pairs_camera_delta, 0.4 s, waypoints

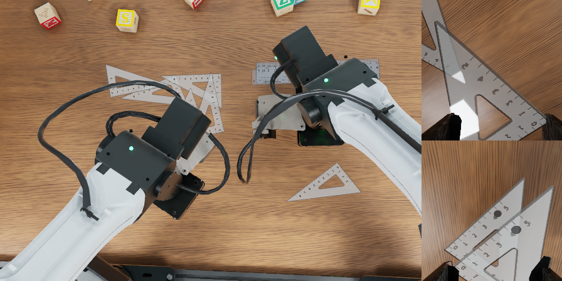R 170 -36 813, 9 8 99, -2 -100 8, 54. L -62 73 790, 8 18 98, 81 56 -17, 54. Camera 851, -11 -13 -99

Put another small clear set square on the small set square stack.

R: position x=+0 y=+5 z=+9 rotation rx=-1.5 ry=+0.2 rz=+0.6 grip=-3 | L: position x=+8 y=-12 z=-9 rotation rx=+2.0 ry=+2.3 rz=+2.1 grip=-4
